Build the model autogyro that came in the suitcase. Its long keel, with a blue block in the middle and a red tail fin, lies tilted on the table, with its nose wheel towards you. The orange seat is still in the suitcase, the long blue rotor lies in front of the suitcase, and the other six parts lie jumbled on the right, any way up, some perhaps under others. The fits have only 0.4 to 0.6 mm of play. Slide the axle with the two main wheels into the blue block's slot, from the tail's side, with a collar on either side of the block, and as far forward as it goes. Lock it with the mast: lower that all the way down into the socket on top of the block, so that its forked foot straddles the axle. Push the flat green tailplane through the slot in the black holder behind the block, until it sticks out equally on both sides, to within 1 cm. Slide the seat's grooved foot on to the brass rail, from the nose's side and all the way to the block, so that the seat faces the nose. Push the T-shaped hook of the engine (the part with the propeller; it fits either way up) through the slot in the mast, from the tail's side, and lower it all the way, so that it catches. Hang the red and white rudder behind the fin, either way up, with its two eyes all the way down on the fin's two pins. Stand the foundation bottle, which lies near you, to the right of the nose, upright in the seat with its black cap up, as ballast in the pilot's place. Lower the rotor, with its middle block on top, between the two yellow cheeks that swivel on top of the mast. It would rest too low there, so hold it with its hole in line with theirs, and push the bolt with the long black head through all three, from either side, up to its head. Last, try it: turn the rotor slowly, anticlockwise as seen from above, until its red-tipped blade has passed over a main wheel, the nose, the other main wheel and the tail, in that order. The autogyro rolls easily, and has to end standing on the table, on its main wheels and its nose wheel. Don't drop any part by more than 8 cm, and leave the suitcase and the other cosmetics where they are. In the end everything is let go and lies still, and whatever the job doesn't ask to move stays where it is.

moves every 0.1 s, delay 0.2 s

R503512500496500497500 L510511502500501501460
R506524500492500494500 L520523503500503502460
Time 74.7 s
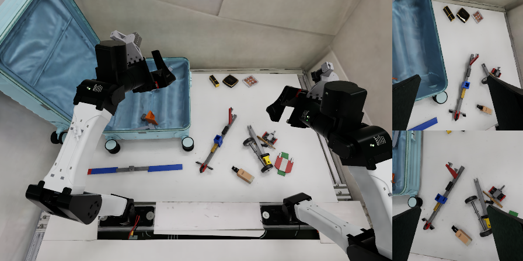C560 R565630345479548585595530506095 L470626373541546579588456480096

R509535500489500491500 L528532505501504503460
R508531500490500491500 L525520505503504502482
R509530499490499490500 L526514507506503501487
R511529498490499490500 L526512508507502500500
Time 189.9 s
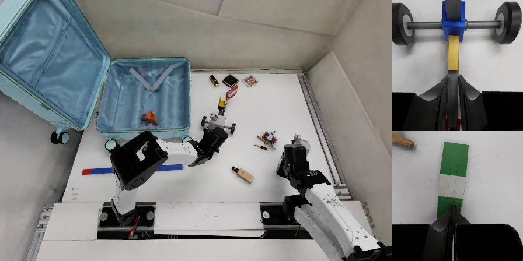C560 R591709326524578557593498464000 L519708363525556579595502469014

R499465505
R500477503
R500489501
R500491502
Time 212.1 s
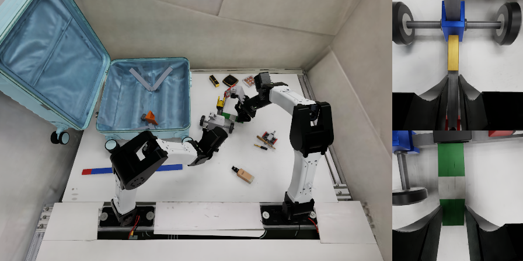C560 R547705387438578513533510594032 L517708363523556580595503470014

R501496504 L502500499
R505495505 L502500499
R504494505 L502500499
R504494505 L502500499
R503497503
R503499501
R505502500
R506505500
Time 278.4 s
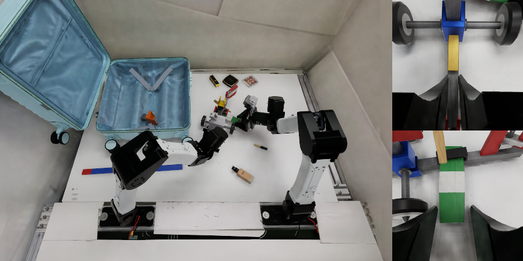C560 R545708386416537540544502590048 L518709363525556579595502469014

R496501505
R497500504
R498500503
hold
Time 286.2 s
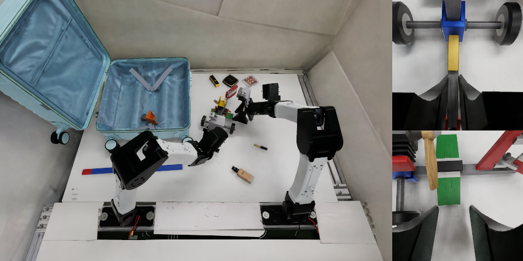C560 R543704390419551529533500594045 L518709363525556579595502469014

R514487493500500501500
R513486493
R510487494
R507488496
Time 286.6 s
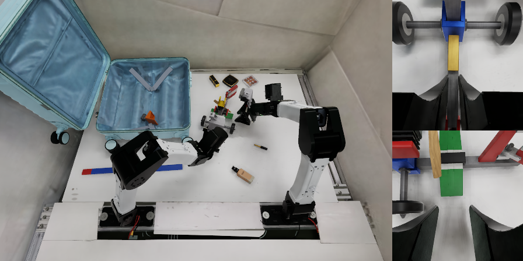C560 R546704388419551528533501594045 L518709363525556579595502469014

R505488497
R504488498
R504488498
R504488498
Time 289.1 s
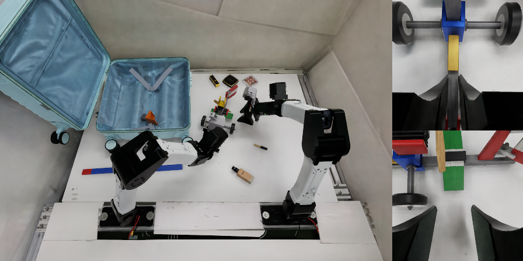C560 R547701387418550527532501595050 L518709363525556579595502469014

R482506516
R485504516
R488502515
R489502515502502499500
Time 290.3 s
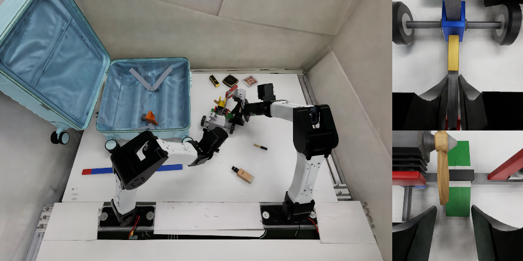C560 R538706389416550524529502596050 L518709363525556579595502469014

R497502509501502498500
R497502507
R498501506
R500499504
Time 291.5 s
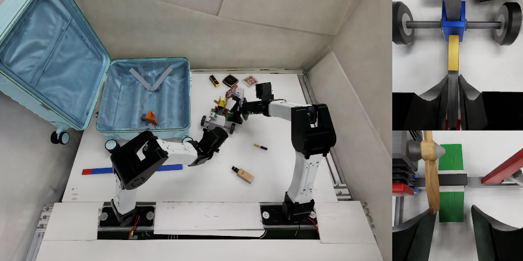C560 R537706392418551526531501595047 L518709363525556579595502469014

R500500499500500500493
R501500499500500500493
R500499499500500501493
R500500499
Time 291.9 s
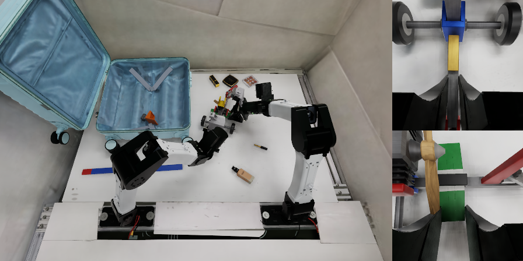C560 R537706392418551526531501595032 L518709363525556579595502469014

R500500499
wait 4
R500499500 L500500500500500500521
R500499501501500499490 L500500499500500500521
L500500499500500500519
hold
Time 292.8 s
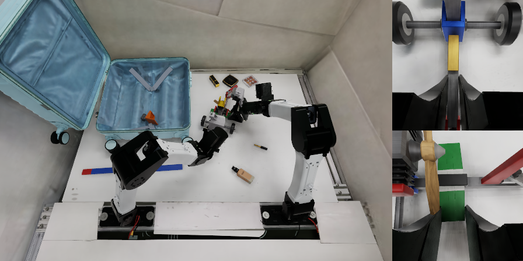C560 R537706392418550526531501595032 L518709363525556579595502469023

hold
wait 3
L499485498500500501500
L499470495500501502500
L495454498500502506500
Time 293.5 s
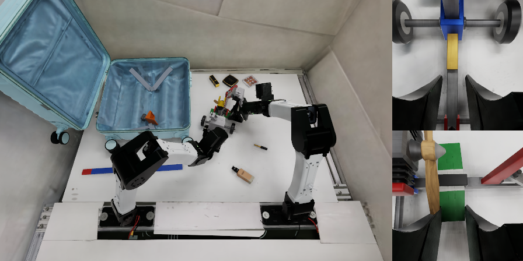C560 R537706392418550526531501595032 L518709362525556579595502469034

L493433506502503507500
L490417516502505510500
L482415521501507515500
L471427519498509521500
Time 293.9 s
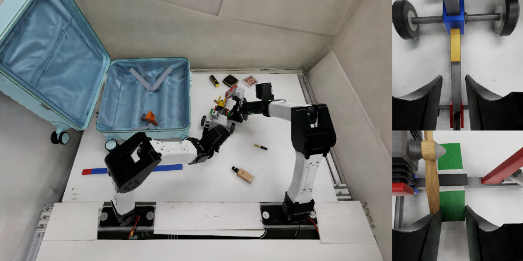C560 R537706392418550526531501595032 L517702361522560577594509466034

L460440518496510525500
L455457513494512527500
L455465511493514528500
L457473511493515526500
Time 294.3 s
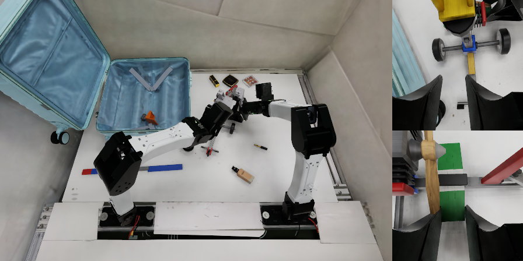C560 R537706392418551526531501595032 L512680368517564574587525458034

L460478513493516525500
L461484514492516524500
L462489515491517524500
L463492515489517524500
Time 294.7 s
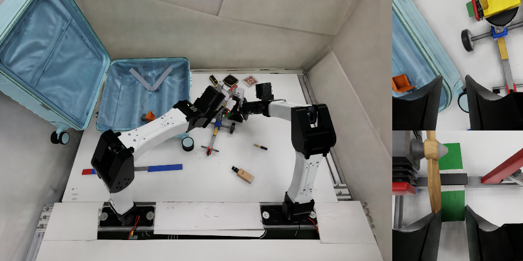C560 R537707392418551527531500595032 L500674372510572568573541445034

L463493514488518523500
L462491512488519522500
L461490510487520521500
L460489508487520519500
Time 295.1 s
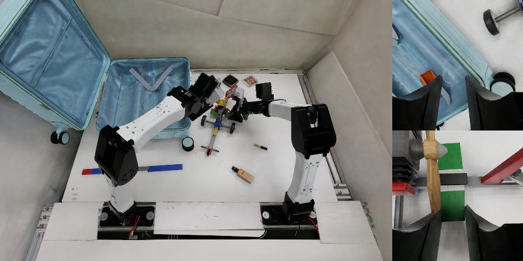C560 R537706392418551527531500595032 L490673378503580560554549432034

L461489508486521518500
L460491506485522517500
L460491504484522516500
L460491502483523515500
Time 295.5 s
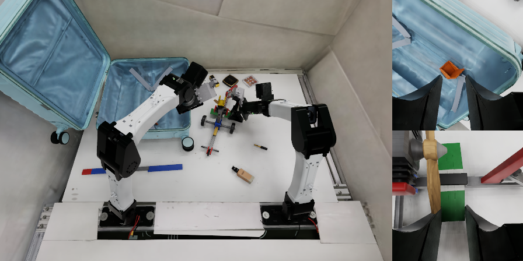C560 R537706392418551527531500595032 L480670381498587550532548418034

L460491499482523513500
L461492497482524511500
L460493494481524510500
L462500492480525508500
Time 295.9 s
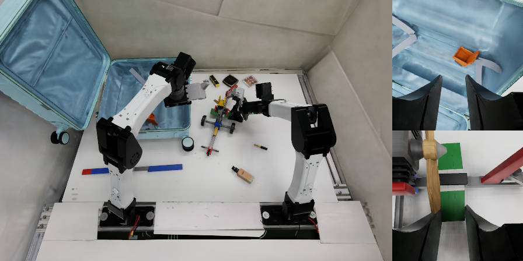C560 R537706392418551527531500595032 L470668384495592540513540409034

L463507492480525507500
L467521491480524505500
L471529491481523503500
L478529491484519501500
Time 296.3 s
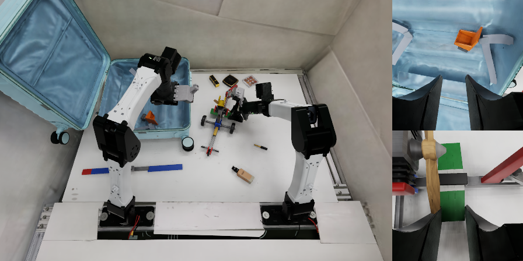C560 R537706392418551527531500595032 L457670384493597524488523404034

L484531490487516499500
L489527491490513498500
L491524492493510497500
L493514496496508496500
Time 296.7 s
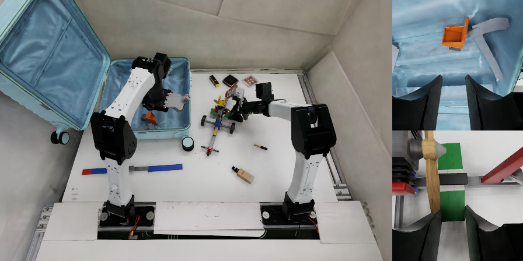C560 R537706392418551527531500595032 L451680381493599511473508404034

L493508498498506496500
L494502499499505496500
L495502497499504496500
L495501496499503496500
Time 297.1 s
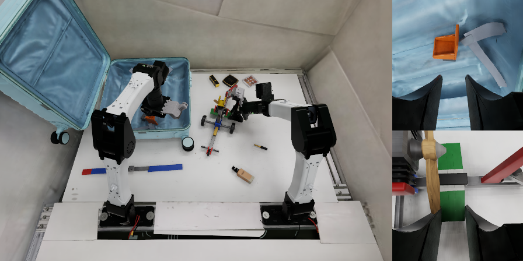C560 R537706392418551527531500595032 L449686381494600507466505406034

L495501495499503496500
L494500495499502496500
L495497495499502496500
L496493496500501497500
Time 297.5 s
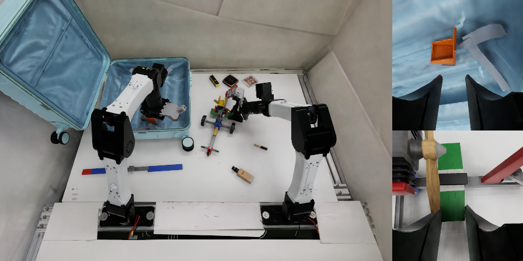C560 R537706392418551527531500595032 L448689380495600505463503407034

L497491496501500497500
L498491496501500497500
L498491495500500497500
L498490495500500497500
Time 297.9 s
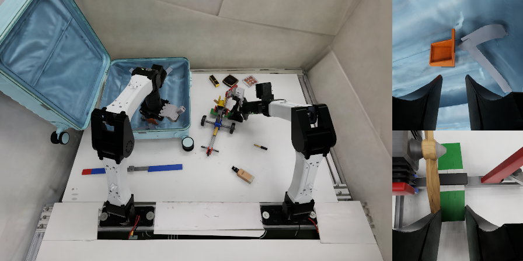C560 R537706392418551527531500595032 L448690380495600505462503407034

L498490495501499497500
L498491495
L498494495
L500499497
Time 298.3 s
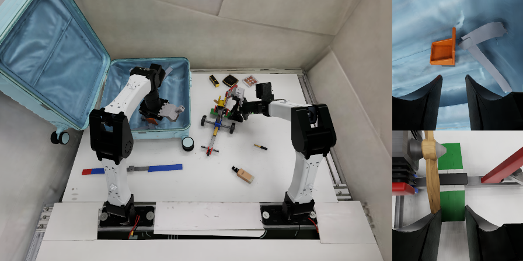C560 R537706392418551527531500595032 L447688380498600507463505407034

L500504497
L499505498
L499504499
L500504499
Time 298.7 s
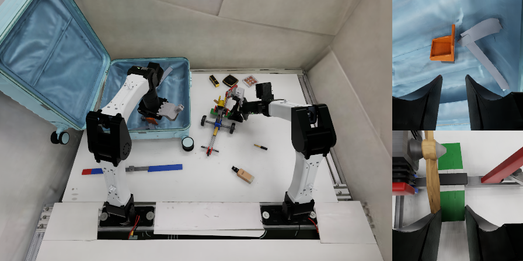C560 R537706392418551527531500595032 L447687379499600507463506407034

L500504500
L500504500
L500504501
L500504501
L500504500
L504517501499501502493
L508528502499501504493
L509532504500501504495
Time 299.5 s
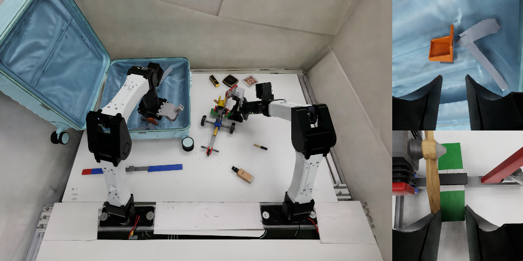C560 R537706392418551527531500595032 L447687379498600506463505407033

L508530508503501504500
L508523511505500503500
L505517512506500503500
L504514512506500503500
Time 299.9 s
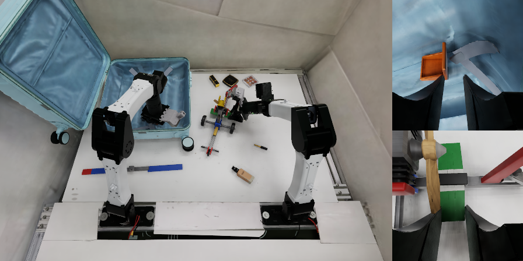C560 R537706392418551527531500595032 L449698377496600501462499408028

L503511510505500503500
L502513509505500503500
L501515508504500503500
L500514505503500503500
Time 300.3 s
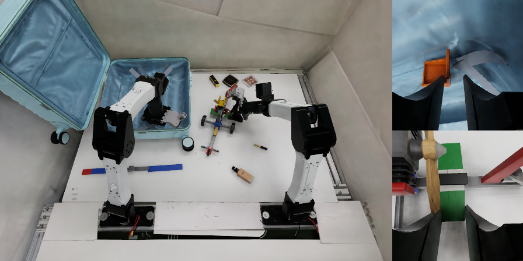C560 R537706392418551527531500595032 L449700379496600504463502407028

L500514503501501503500
L499515501501501504500
L499511501500502504500
L499507501501502503500
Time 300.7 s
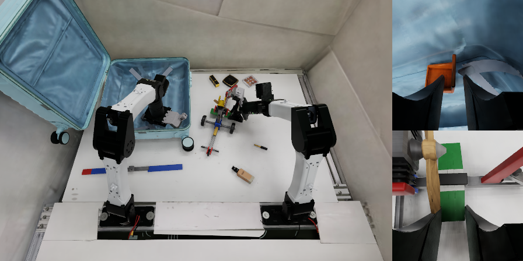C560 R537706392418551527531500595032 L449704380496600506464504407028

L500503501501502503500
L500503501501502503500
L500503500500502503500
L500503500500502503500
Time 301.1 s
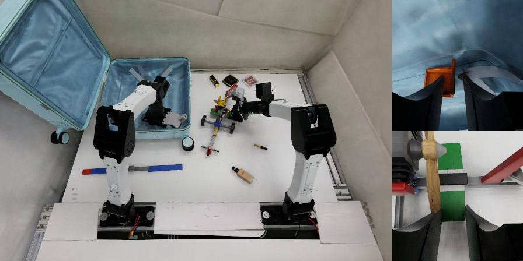C560 R537706392418551527531500595032 L449705380496600506465504407028

L500502500500502503500
L500502500500502503500
L500502499
L501502498
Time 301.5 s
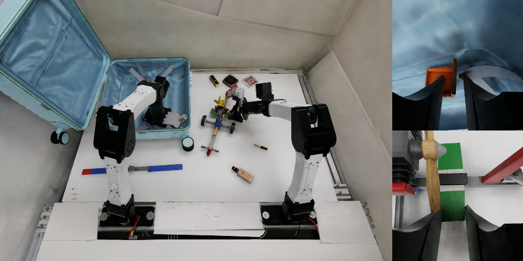C560 R537706392418551527531500595032 L449705381494600507464505407028

L501502497
L501502497
L501502497
L501502496
L501502496498501500473
L500502496498501500473
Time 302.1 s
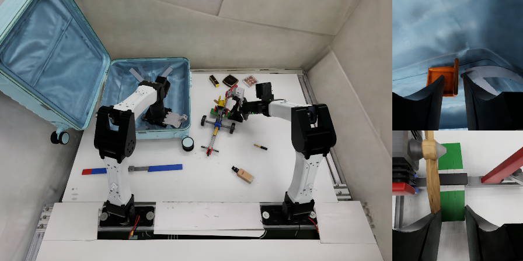C560 R537706392418551527531500595032 L449705381494600508464505407028

L500502497498501500483
L500502497
L500502497
L500502497
